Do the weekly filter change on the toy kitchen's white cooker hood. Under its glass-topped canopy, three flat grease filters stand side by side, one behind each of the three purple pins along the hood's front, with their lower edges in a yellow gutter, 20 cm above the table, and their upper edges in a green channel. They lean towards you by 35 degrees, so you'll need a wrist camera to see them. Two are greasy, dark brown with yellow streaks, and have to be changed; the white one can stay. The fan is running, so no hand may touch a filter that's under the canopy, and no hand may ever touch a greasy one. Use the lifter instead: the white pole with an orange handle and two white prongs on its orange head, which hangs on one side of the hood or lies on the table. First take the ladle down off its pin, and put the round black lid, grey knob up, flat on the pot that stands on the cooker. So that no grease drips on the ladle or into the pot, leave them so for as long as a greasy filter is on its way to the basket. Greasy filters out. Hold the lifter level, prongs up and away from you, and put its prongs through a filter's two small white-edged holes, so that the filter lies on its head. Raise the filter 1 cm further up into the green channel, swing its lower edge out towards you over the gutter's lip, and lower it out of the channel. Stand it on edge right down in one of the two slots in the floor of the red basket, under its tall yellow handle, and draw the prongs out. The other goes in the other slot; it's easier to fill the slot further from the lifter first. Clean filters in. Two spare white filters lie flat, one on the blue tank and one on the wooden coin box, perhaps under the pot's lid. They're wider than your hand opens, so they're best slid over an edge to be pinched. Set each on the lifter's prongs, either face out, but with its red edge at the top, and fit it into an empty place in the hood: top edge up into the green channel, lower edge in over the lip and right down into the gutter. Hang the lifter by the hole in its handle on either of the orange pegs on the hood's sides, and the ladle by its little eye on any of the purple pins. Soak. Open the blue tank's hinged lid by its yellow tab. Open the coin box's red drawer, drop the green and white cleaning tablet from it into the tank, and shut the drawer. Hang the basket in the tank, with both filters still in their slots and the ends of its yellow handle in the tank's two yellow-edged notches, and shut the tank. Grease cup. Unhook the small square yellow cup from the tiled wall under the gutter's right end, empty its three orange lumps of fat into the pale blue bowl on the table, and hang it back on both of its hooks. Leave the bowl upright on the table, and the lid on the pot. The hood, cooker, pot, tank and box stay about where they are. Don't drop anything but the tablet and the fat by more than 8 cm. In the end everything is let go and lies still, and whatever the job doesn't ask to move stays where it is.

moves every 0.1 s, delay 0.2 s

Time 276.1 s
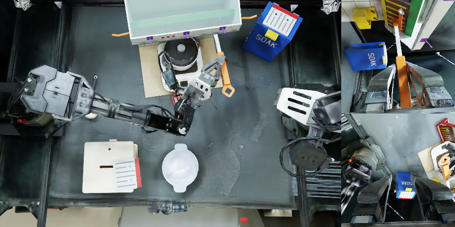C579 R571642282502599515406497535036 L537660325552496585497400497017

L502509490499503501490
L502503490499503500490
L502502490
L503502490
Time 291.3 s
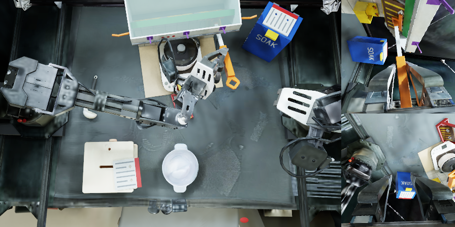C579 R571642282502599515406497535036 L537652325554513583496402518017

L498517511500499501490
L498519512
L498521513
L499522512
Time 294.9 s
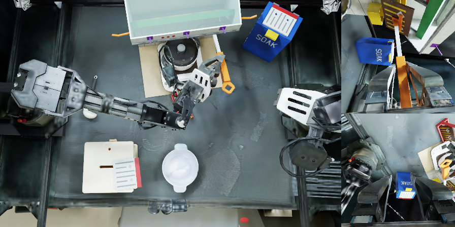C579 R571642282502599515406497535036 L537664324554512583497401516017

L502490457
L498487458502502499490
L494488463503504498490
L489490472506507498490
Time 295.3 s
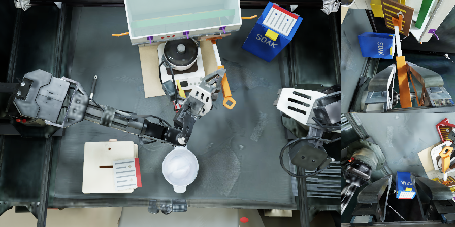C579 R571642282502599515406497535036 L537662311555511583497401515017

L485491478507509497490
L482488482509511497490
L480486482510513496490
L479486483511514496490
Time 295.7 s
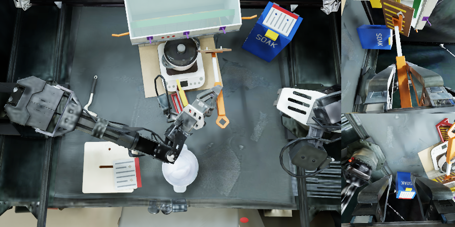C579 R571642282502599515406497535036 L533661302563503577497400507017

L478486483511514496490
L477490483511515497490
L477490485511516497490
L476490485510517497490
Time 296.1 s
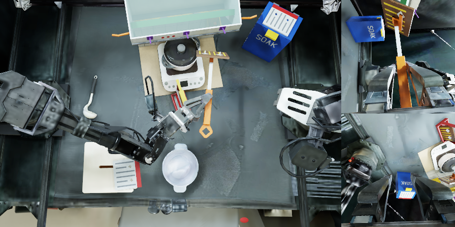C579 R571642282502599515406497535036 L526659295576492565494400495017

L475492485509517497490
L473495489508517498490
L472496491506518498490
L470499490505520499490
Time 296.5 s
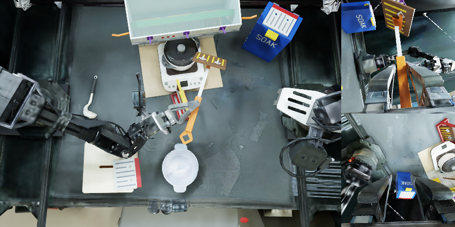C579 R571642282502599515406497535036 L518657290587483546489402486017

L468500490504521499490
L465504490502521501490
L463507489500522502490
L460512489498523504490
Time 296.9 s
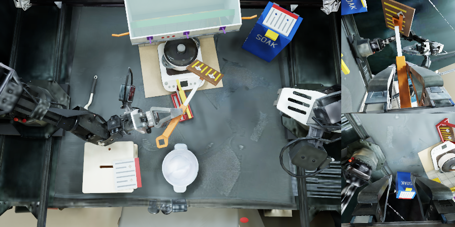C579 R571642282502599515406497535036 L507656284596481520483402487017

L458516489497523506490
L457520490495522509490
L456524490494522511490
L459528494494519513490
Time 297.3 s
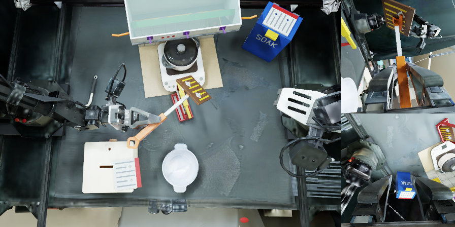C579 R571642282502599515406497535036 L492660278599487491487401497017

L461532497494516515490
L467536505494511519490
L473540512495508521490
L482544519496502522490
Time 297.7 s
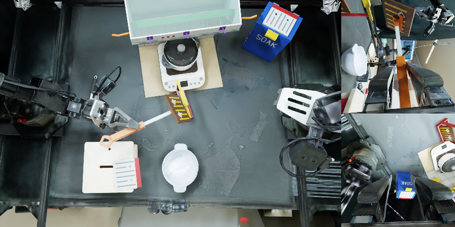C579 R571642282502599515406497535036 L478669276595502470504400509017

L488547522497499522490
L498539518498498515490
L506531515499498509490
L511525512499498504490
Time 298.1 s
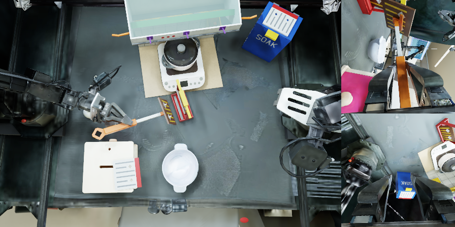C579 R571642282502599515406497535036 L474683281592522466527405512017

L513523511499497502490
L510515509499497501490
L506507507
L501504503500499501490
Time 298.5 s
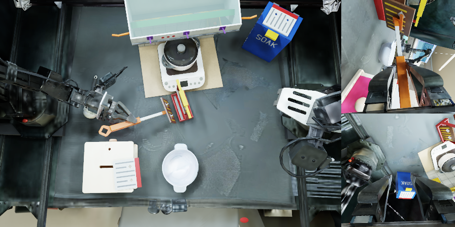C579 R571642282502599515406497535036 L476690283591525466531406513017

L498504500
L498505501
L498504502
L498504502
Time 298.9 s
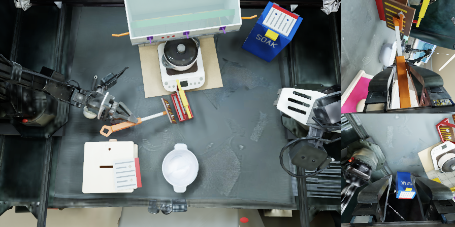C579 R571642282502599515406497535036 L476690283591525466531406513017

L499504503
L499504502
L499505503
L499505502
L499505502
L498505502
L499504502
L498505503
L499504503
L499504502
L499504503
L499505503
L499505503
L499505503
L499504503
L499505503
L499504503
L499504503
L499505503
L499504503
L499505503
L499505503
L493498499500500502490
L489491496
L487490497499500502490
L487493500498501502490
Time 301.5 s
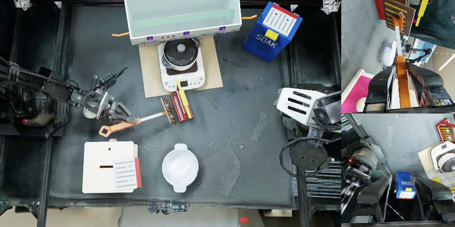C579 R571642282502599515406497535036 L474688282590525465531406512017

L491495504497502502490
L494496508497503501490
L497495514498503500490
L499494517499503499490
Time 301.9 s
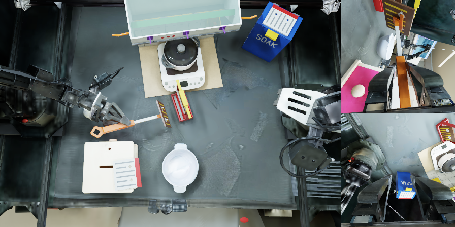C579 R571642282502599515406497535036 L471685281588525460533406513017

L502493523501501498490
L502493526502500498490
L506503520
L509511512500499500490
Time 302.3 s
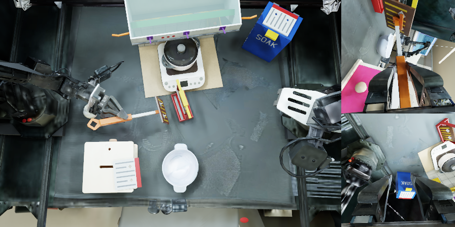C579 R571642282502599515406497535036 L469683286587524456532406511017

L509515504
L507510504
L507508504
L508508504499499501490
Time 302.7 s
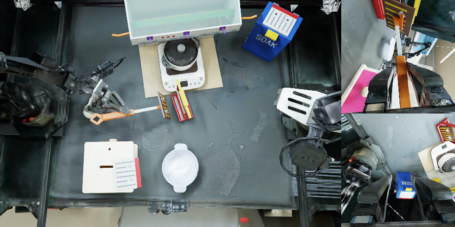C579 R571642282502599515406497535036 L471686288586525456532406510017

L507509503
L507509504
L506508503
L505505503
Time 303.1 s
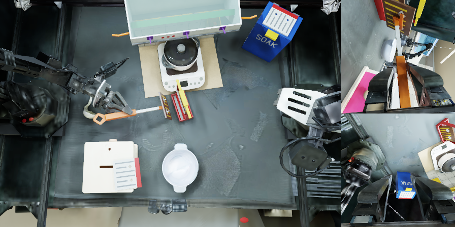C579 R571642282502599515406497535036 L472689289586526456533406510017

L504503503
L501501502
L498501500
hold
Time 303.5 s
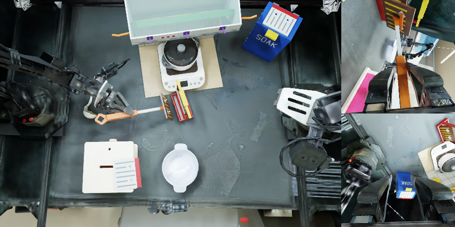C579 R571642282502599515406497535036 L472690289586526456533406510017

L499502500
hold
L499502501
L499502502
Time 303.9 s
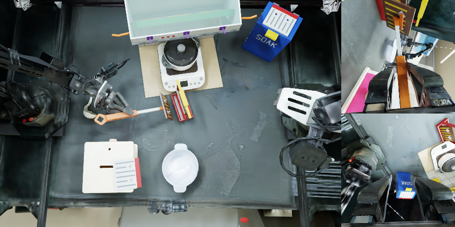C579 R571642282502599515406497535036 L472690288586525456533406510017

L500502502
L500502502
L500502502
L500502502
L500502502
L500502502
L499502502
L500502502
L499502502
L500502502
L500502501
L500502502
L500502502
L500502502
L500503502
L500502502
L500502502
L500502502
L499502502
L499502502
L509499503
L517495504499497501490
L523494503498496502490
L523495503498495502490
L522497504498495503490
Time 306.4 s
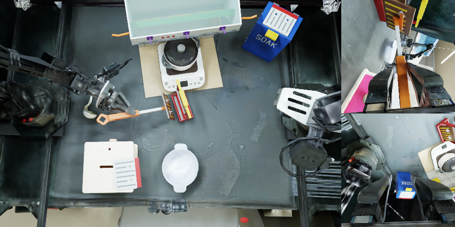C579 R571642282502599515406497535036 L476689288586526456534407511017

L522496504498494503490
L519498504498496504490
L515501503497498506490
L511505506497497507490
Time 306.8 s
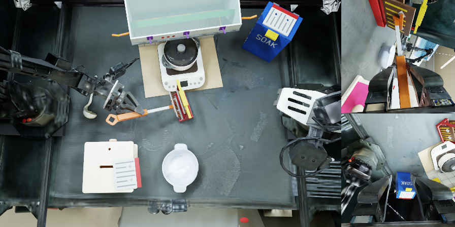C579 R571642282502599515406497535036 L482688288586530459538408513017

L509507506497498506490
L507508505498498505490
L507509505498498505490
L506509507498497504490
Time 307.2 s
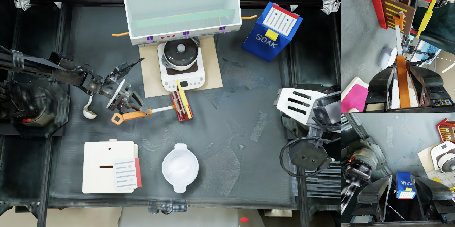C579 R571642282502599515406497535036 L484690289584535459544412516017

L505508506498498503490
L504505505498498502490
L504502505
L502502504
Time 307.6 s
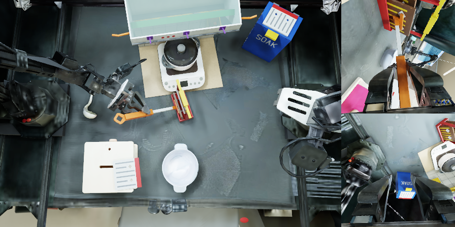C579 R571642282502599515406497535036 L485692289583538459547413516017

L500501502
L500501502
L500502503
L500502502
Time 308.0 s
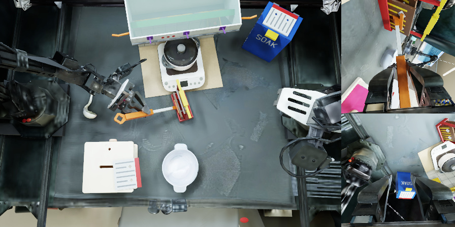C579 R571642282502599515406497535036 L485692290583537459547414517017

L500502502
L500502502
L500502502
L500502502
L500501502
L500502501
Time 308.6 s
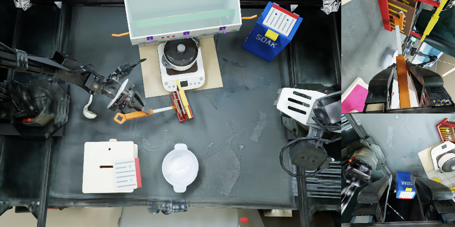C579 R571642282502599515406497535036 L485692290583537460547414518017

L500501502
hold
L500501502
L500502501
L500502501
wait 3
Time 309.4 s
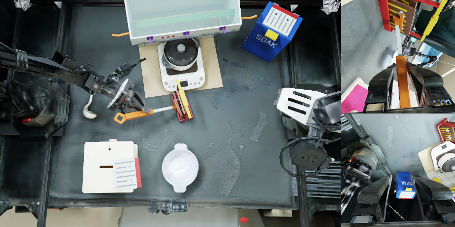C579 R571642282502599515406497535036 L485692290584537460547414518017

hold
hold
hold
hold
hold
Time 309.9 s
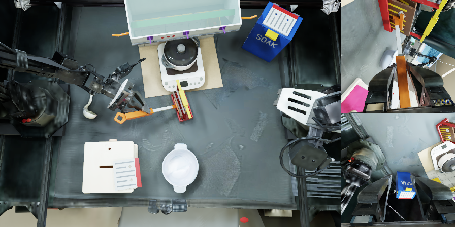C579 R571642282502599515406497535036 L485692290584537460547414518017

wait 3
R489506497498498503500 L497501498
R478511492496495506500 L494501498
R464519485493490511500 L490501496
R455523482492488514500 L489499497
R450524478491487517500 L487499495
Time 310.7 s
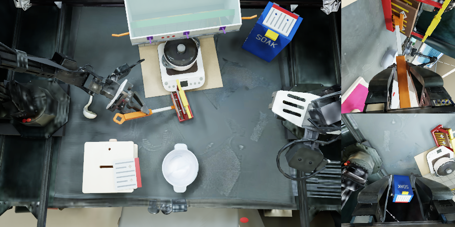C579 R565645279494599510405492529036 L483693290584538460548414519017

R447523477490487518500 L488498495
R446523476491487519500 L486496495
R446522476492488520500 L483494494499500500490
R446521476492488521505 L484483488501502493490
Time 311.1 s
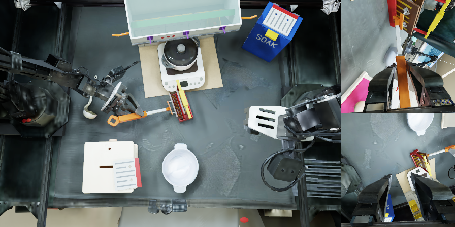C579 R546653271472596497405473514036 L478693288583538460548414519017

R446520477493489522505 L486472482503505486490
R447518478493490522500 L495459478507507477490
R448517478494490523500 L502454479509507472490
R451516479494492523500 L516451485511504469490
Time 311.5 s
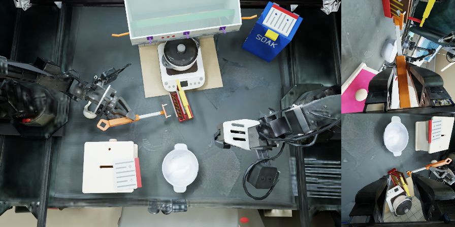C579 R526660262450585484414450502040 L474685282586528457536407512017

R453515479494492523500 L526450491511500468490
R457512480496493523500 L536453499512494468490
R460511481497495524500 L542454503513490469490
R464510483498496524500 L545459508513486472490
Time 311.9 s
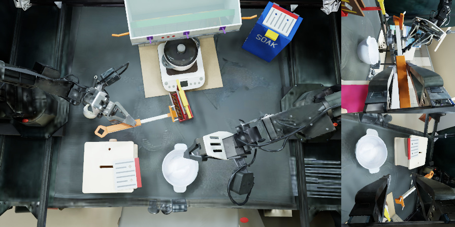C579 R509666255431567473431428496040 L481669278590501457499400495017

R467509483499496524500 L547461512513482474490
R472506484499496524500 L546465516513479476490
R474505486499498524500 L544466518512477477490
R475501489499500523500 L541468520511475480490
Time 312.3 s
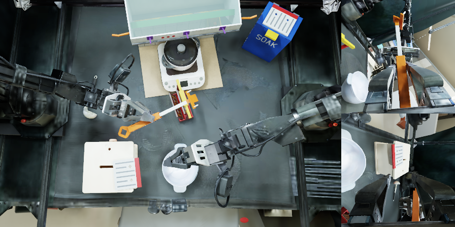C579 R496670250417546469454411493040 L496657282594478473471408473017

R475499489499501521500 L538469521511473482490
R479503492499501514500 L535470521510472483490
R482504493498500508500 L533471521509471485490
R489500495498500504500 L530471522507470487490
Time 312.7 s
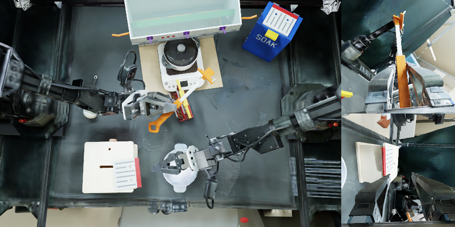C579 R487674247409527469475404492040 L510648289592460499466422447017

R494493497498500503500 L527471521506470488490
R497489499498500503500 L521474518504473490490
R498489499498500503500 L517477515503477492490
R498489500498500503500 L510483508501486494490
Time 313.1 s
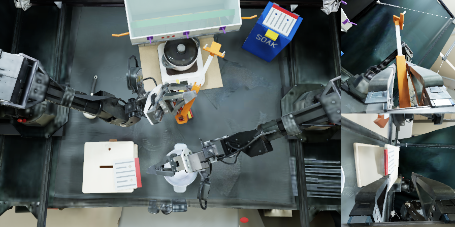C579 R485677246408525469476403491040 L519642297581448527480433429017

R498489500498501502500 L504487503500495496490
R501494499499500501500 L500492500
R502497499499500500500 L500494500500501499490
R502497499 L499492501
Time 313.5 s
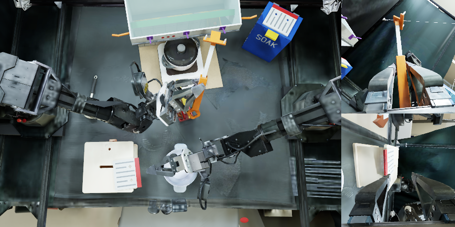C579 R485677246408525469476403492040 L521640299576446535487434426017

R502496499 L499492500
R502495499 L499493501
R502495499 L499492501
R502495499 L499492501
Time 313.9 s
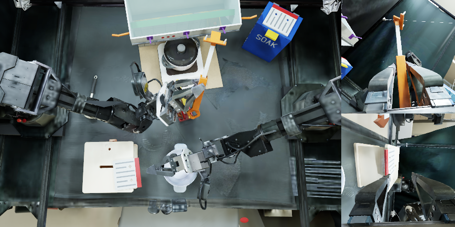C579 R485677246409526469476403491040 L521640299576446535488434426017

R501493499 L499491501
R501494499 L499491500
R501494499 L499492500
R501494499 L499491501
R501494499 L499492500
R501495499 L499492501
R500493499 L499493501
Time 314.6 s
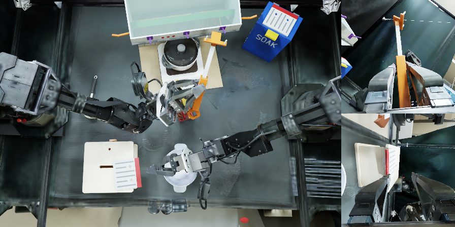C579 R485677246409526469475403492040 L522640299577446535487434426017

R500493499 L498493501
R501494499 L499493501
R500492499 L499493501
R500493499 L499493500
R500492499 L499493501
R500494499 L499493501
R500493499 L499493501
R500493499 L499493501
R500493499 L499493501
R500493499 L499495502
R500494499 L499496501
R500495499 L500497501
